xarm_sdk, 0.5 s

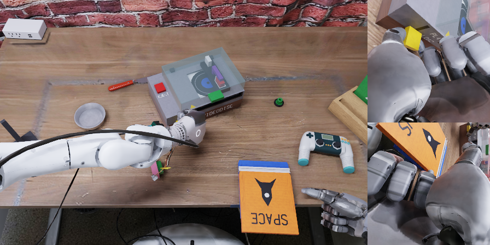R 317 -303 88, 22 96 -15, -33 22 92, 69, tips -68 -126 235, -67 -209 236, -28 -144 134, -8 -148 132, 10 -153 129. L 551 25 52, 77 34 -54, 40 -91 0, 24, tips -66 149 218, -66 183 219, -32 146 134, -10 144 129, 6 152 117. Camera 40 13 880, 53 1 -85, 1 -100 0
right.set_servo_cartesian([317.2, -303.2, 87.8, 99.5, 21.7, 170.6])
right.set_gripper_position(628)
right.move_thumb(-68.3, -125.8, 235.2)
right.move_index(-66.8, -208.8, 235.6)
right.move_middle(-28.4, -144.5, 133.7)
right.move_ring(-8.2, -148.1, 132.4)
right.move_little(10.3, -153.1, 129.4)
left.set_servo_cartesian([551.2, 25.5, 51.5, 179.8, -57.6, 24.1])
left.set_gripper_position(215)
left.move_thumb(-66.0, 149.4, 218.0)
left.move_index(-66.3, 183.0, 218.5)
left.move_middle(-32.4, 145.6, 134.4)
left.move_ring(-10.1, 143.7, 129.0)
left.move_little(5.8, 151.5, 117.1)

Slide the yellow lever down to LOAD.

right.set_servo_cartesian([239.2, -319.6, 49.1, 97.7, -0.5, 144.6])
right.set_gripper_position(632)
left.set_servo_cartesian([551.2, 25.5, 51.7, 179.8, -57.7, 24.0])
left.set_gripper_position(135)
left.move_thumb(-66.0, 149.4, 217.9)
left.move_index(-66.2, 182.8, 218.5)
